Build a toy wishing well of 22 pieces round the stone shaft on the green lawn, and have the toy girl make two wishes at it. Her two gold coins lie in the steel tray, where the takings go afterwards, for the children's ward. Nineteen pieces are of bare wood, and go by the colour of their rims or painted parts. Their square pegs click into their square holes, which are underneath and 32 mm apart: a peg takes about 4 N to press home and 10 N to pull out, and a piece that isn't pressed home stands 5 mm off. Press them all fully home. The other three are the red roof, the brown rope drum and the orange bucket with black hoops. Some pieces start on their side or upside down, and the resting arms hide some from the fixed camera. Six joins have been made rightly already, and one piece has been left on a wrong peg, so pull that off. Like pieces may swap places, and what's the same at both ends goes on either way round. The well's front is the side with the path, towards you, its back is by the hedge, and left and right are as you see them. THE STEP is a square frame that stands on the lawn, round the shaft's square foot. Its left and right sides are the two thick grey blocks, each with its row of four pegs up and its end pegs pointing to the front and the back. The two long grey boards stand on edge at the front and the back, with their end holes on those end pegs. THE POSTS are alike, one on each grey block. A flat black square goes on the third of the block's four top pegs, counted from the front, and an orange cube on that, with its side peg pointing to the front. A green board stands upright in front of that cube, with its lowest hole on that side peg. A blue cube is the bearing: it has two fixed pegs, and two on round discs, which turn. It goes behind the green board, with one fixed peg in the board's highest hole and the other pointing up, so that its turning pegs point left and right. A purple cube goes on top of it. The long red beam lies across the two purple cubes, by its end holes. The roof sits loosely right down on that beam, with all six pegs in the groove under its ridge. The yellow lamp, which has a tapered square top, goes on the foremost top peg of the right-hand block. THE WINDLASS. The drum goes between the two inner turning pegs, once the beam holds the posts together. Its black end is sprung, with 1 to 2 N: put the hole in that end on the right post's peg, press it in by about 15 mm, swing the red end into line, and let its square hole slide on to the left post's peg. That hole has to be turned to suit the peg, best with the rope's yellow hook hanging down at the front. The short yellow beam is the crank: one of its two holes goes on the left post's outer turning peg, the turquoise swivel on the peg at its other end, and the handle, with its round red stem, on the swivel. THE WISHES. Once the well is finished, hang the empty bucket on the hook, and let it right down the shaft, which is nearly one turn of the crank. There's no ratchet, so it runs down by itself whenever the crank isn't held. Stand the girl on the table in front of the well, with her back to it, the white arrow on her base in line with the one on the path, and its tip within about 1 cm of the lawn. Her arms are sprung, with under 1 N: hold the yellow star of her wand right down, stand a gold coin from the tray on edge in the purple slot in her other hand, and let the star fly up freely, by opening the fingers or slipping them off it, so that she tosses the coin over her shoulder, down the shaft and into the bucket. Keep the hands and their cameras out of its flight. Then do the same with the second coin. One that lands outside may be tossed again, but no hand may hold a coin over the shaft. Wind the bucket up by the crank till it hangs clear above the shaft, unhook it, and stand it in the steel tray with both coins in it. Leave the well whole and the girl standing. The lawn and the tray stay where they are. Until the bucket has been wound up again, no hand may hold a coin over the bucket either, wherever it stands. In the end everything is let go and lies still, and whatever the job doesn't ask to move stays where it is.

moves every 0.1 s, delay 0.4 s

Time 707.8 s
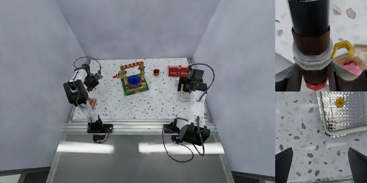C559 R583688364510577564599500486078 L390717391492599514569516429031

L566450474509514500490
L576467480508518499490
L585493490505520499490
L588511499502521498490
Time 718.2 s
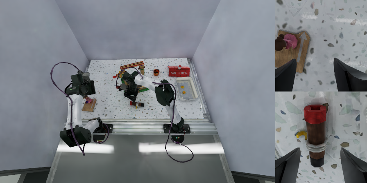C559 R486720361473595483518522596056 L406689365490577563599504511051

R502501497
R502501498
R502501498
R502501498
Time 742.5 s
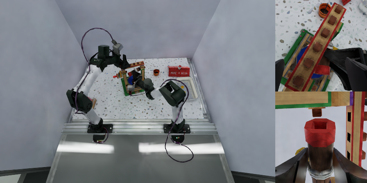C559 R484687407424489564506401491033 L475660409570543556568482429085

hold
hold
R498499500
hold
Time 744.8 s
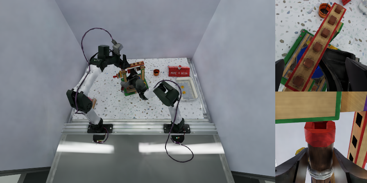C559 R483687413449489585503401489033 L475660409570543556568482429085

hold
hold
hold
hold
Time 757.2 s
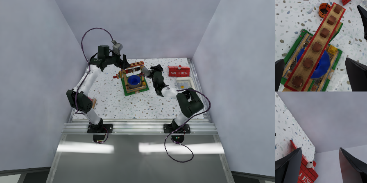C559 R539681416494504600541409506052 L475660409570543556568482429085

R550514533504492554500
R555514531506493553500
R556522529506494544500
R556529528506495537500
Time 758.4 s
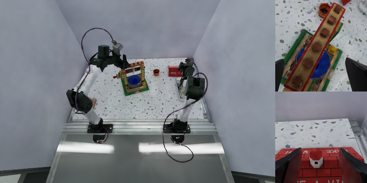C559 R599703440509498600600498491052 L475660409570543556568482429085

R493513504499496500500
R493513504499496500500
R493513504499496500500
R493513504499496500500
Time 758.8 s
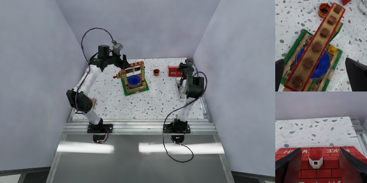C559 R600705442509498600600499491052 L475660409570543556568482429085

R494514504499496500500
R493514504498496500500
R494514503498497500500
R495511503498497500500
R495510503499497500500
R495510503499497500500
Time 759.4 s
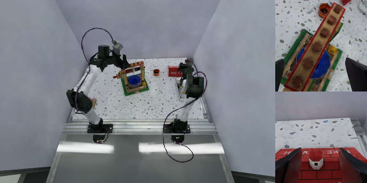C559 R600705442508498600600499492052 L475660409570543556568482429085

R495511502
R495511502
R496511502
R496511502
R496511502
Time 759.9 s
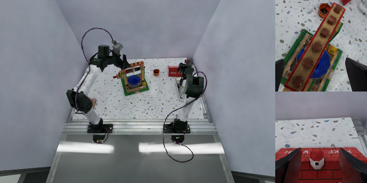C559 R599705442507498600600499493052 L475660409570543556568482429085

R496511502
R496511502
R496511502
R496510502
R497506502
R498501501
R498498501
R499498501
hold
R497502504
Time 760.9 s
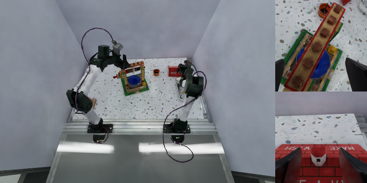C559 R599708442506499600600499494052 L475660409570543556568482429085

R495505508502500499500
R495512511
R495518513
R497518512500500499500
R499514511
R500508510
R499506509
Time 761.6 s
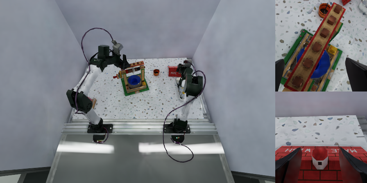C559 R598711445505498600600499495052 L475660409570543556568482429085

R499505507500501499500
R499505505
R500503502
R502503501
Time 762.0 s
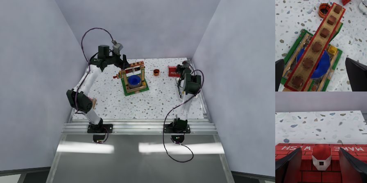C559 R597716448504499600600499496052 L475660409570543556568482429085

R502504500
R502504500
R502503500
R502501500
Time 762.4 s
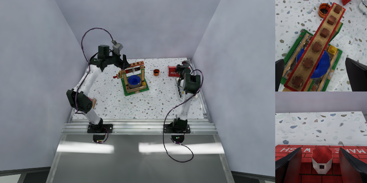C559 R597717449504498600600499496052 L475660409570543556568482429085

hold
hold
hold
hold
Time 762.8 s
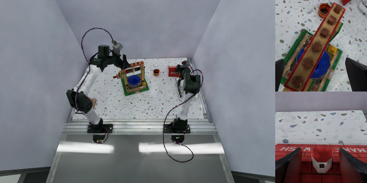C559 R597718449504499600600499496052 L475660409570543556568482429085

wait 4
R500501500500500501460
R499501500500500501460
R499501500500500501460
R499501500500500501474
R499501500500500501474
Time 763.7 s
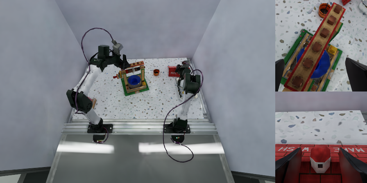C559 R598718449505499600600498495046 L475660409570543556568482429085

R499501500500500501474
hold
hold
hold
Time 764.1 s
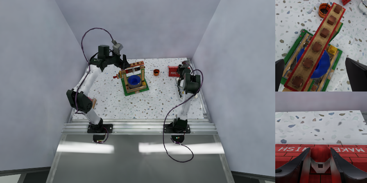C559 R598718449505499600600498495026 L475660409570543556568482429085

hold
R500490502498500501490 L495491499509502502500
R501480504 L490482498517505505500
R498464506495500501490 L482474493529508509500
R495449506494500501490 L477465487538511512500
R486425505496500501490 L472458480546512515500
R479405506 L469454479551512517500
R467398504502498500490 L471462477553512518500
R459401502503498500490 L473470476552511519500
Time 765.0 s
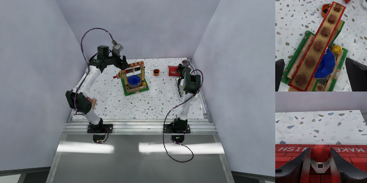C559 R598716451506502600600499494026 L474659407571541558565493424085

R451413498502497500490 L477489478546510518500
R447422495501497500490 L480501481541509517500
R443427490500497500490 L485517486530507513500
R442426487501498501490 L488528491522506511500
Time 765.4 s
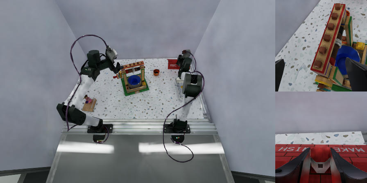C559 R591692455504501600600499496026 L464650399573524564555535424085

R441425481502498501490 L491530494513504507500
R440425477503498501490 L492528494507502505500
R441429470503497501490 L494515496505501502500
R441432466502497501490 L496504496504501501500
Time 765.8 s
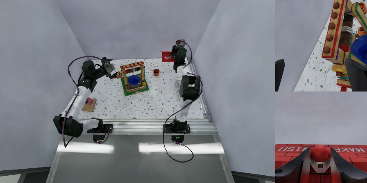C559 R572671457499499600600499501026 L458654392575514564542566437085

R441436460502497502490 L497498498504501500500
R441438456502497502490 L497499499
R441446451502497502490 L497500499
R441451448502497502490 L497501499
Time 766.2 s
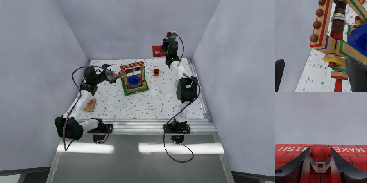C559 R550653455493496600600500507026 L456663390576515563537570439085

R440467448501497502490 L497501499
R439479450500496501490 L497501499
R441494451499496500490 L497502499
R444502452499496500490 L497502499
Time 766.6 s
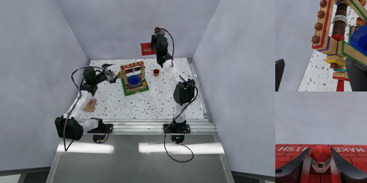C559 R526640445487495599599501514026 L456662390577513563537571440085

R451510455499496500490 L497502499
R457518458499496499490 L497502499
R472521468500497500490 L497502499
R484520477502498501490 L497502499
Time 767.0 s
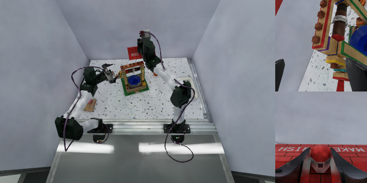C559 R500637431478496598598502522026 L456662390577513563537571440085

R499519486502499501490 L498502499
R507516491501500500490
R510500493
R510486493504500503490
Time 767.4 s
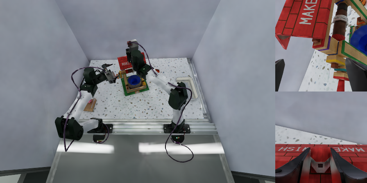C559 R483648420471501596596500529026 L456662390577513563537572441085

R510484493503500502490
R510484493503500502490
R509485493503500502490
R509485493503500501490
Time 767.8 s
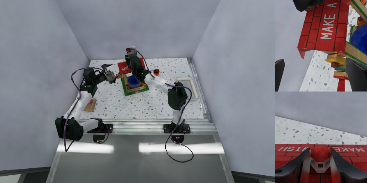C559 R481658418471504596596498529026 L456662390577512563537572441085

R509485493503500501490
R509485492
R509485492503499501490
R509485492503499501490
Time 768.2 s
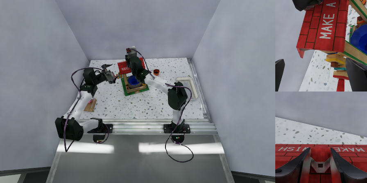C559 R481658418471503596596499529026 L456662390577513563537572441085

R509485492
R509485492
R509485493
R507485494
R504488496
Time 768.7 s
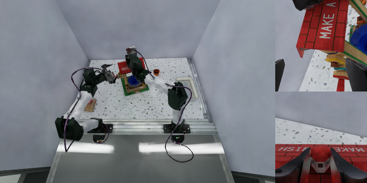C559 R481658418472503596596499528026 L456662390577513563537572441085

R502494498
R501498499
R501498499
R501498499
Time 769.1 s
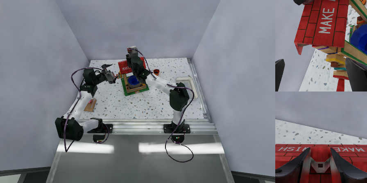C559 R483655417472501596596499528026 L456662390577513563537572441085

R501498499
R501498499
R501498499
R501497499
R501497499
R501497499
R501497499
R501496499
R501496499
R501496500
R501497500
R501498500
hold
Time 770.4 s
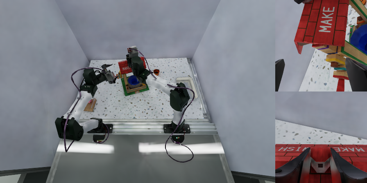C559 R483655417472501596596499528026 L456662390577513563537572441085

R501500501503500502490
R501502501506500504490
R501507501504500502490
R500509501501500500490
R500504501
R500505501
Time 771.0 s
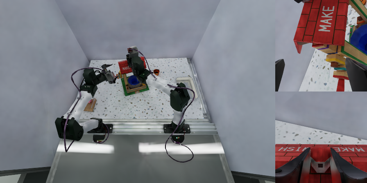C559 R484655416472500596596499528026 L456662390577513563537572441085

R499507501499500499490
R499509501
R499511501
R499513502498499498490
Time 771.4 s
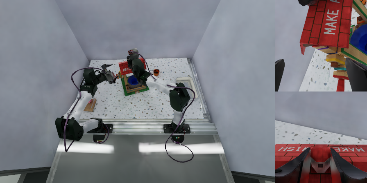C559 R484658416472498596596499528026 L456662390577513563537572441085

R498518502497499497490
R498523502495499495490
R499530502493500493490
R499538502491500492490
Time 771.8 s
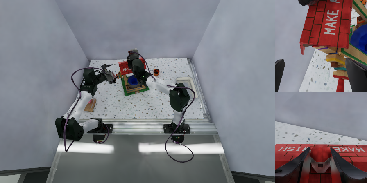C559 R484658416472497596596499528026 L456662390577513563537572441085

R499538502491500492490
R499537502491500492490
R499536502491500492490
R499536502491500493490
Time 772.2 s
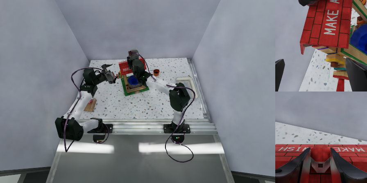C559 R484658416472497596596499528026 L456662390577513563537572441085

R499536502491500493490
R499536502491500493490
R499536502491500493490
R498536501491500493490
R499535501492500493490
R499533502492500493490
R499532502492500493490
R498526502494500494490
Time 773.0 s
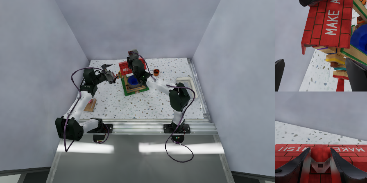C559 R484658416471497596596498529026 L456662390577513563537572441085

R498526502494500494490
R498526502494500494490
R498526502494500494490
R498526502494500494490
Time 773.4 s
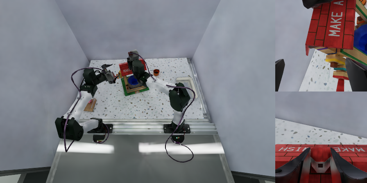C559 R484660416471499596596498529026 L456662390577513563537572441085

R498526502494500494490
R498525502494500494490
R498525502494500493490
R498524502495500493490
R498523502495500494490
R499516502496500496490
R499509501498500497490
R499504501499500499490
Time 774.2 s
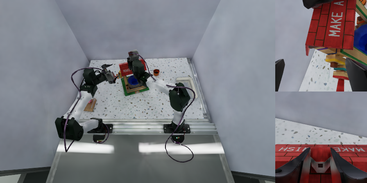C559 R484661416472499596596499528026 L456662390577513563537572441085

R500500500500500500490
R500502500499500499534
R500502500499500499534
R500502500500500499532
R499495501
R498495500
R498495500
R498495500
R498495500
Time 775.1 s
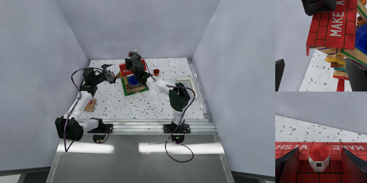C559 R484662416472502596596497528059 L456662390577513563537572441085

R498495500
R498495500
R498495500
R504489491501501502500
R510484482501502501500
R513478468501502502500
R516472455501502502500
R529462458504503507526
R542450467509505513526
R560444490513509519518
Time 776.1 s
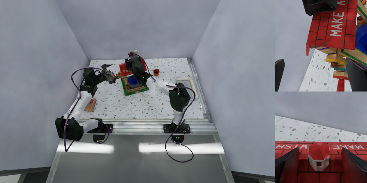C559 R485662415472501596596497528059 L456662390577513563537572441085

R568442508516511522500
R573445520518513523500
R572449522519511522500
R569452517521508520500
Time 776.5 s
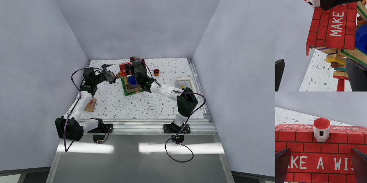C559 R489660402471502596595497529084 L456662390577513563537572441085

R569450514524505518500
R566468518522500511500
R561486523518496503500
R542518526509489495500
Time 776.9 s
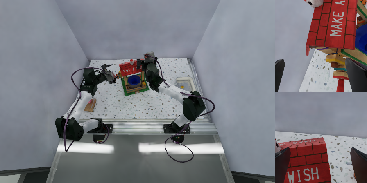C559 R512655410486490599599505514084 L456662390577513563537572441085

R524542528501483490500
R504564525493478488500
R494573520489476487500
R492568514490476490500
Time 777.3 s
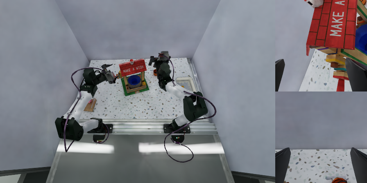C559 R536656419494479598599508507084 L456662390577513563537572441085

R494563511492478493500
R497553513496482496500
R502545516499487498500
R501535517502492500500
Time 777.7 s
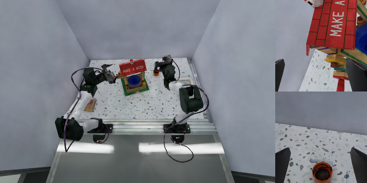C559 R543683428478497597598498522084 L456662390577513563537572441085

R499526519504495501500
R497511520506498502500
R496500522508499502500
R497481521510500502500
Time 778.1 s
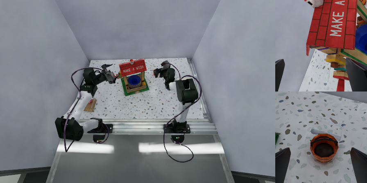C559 R544711430464515592593499537084 L456662390577513563537572441085

R499469520512500502500
R499464517512500502500
R499464516512500502500
R499466516511500502500
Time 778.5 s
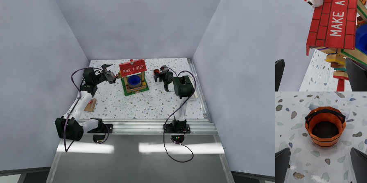C559 R543727431461522589592501539084 L456662390577513563537572441085

R499466515511500502500
R499467515511500502500
R499467515511500502500
R499467514511500502500
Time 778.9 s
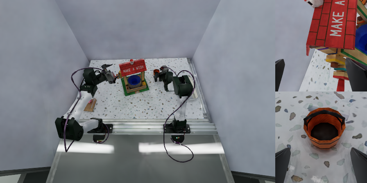C559 R543728432461522590592501539084 L456662390577513563537572441085

R499468514510500502500
R499468514510500502500
R500468514510500502500
R499468514510500502500
R499469514510500502500
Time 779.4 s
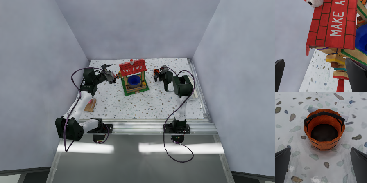C559 R543727432461521590592501539084 L456662390577513563537572441085

R499468514510500502500
R499468514510500502500
R499468514510500502500
R499469514510500502500
R499468514510500502500
R500471513509500502500
R500476510508500502500
R500477509507500501500
R500477509507500501500
R500478509507500501500
R500478509507500501500
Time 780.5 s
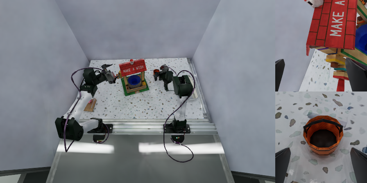C559 R543725434461518590592500539084 L456662390577513563537572441085

R500478509507500501500
R500478509507500501500
R500478509507500501500
R500479508506500501500
R501484505505500501500
R500490502
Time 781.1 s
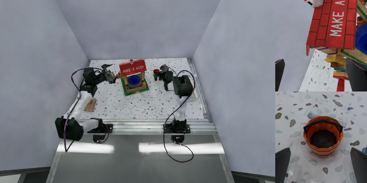C559 R543725434461518590592500539084 L456662390577513563537572441085

R500493501
R500494500
R501495500
R501495500
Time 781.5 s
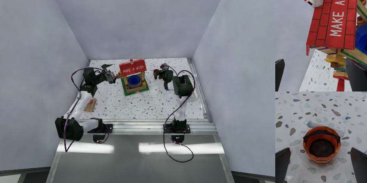C559 R543721436461514591592499540084 L456662390577513563537572441085

R501496500
R500498504
R498501508502501502500
R497506511
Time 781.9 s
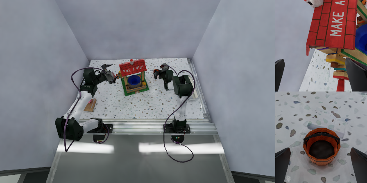C559 R543720436461513591592498540084 L456662390577513563537572441085

R497516512
R496524509
R495523508497501501500
R495517507
R494513507
R495511505
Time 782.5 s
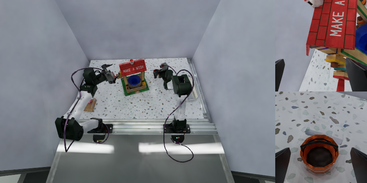C559 R542721439461510591592497540084 L456662390577513563537572441085

R496512503
R498510501
R498507501498501501500
R499505501
